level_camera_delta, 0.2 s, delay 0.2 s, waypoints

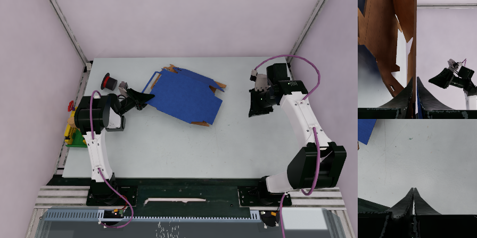R 270 774 460, -26 89 37, 96 21 17, 0. L -153 854 611, 77 0 64, 1 -100 -1, 2. Camera 941, -2 87 49, 100 3 0

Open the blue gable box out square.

R470520580493524518500 L498504486497519500498
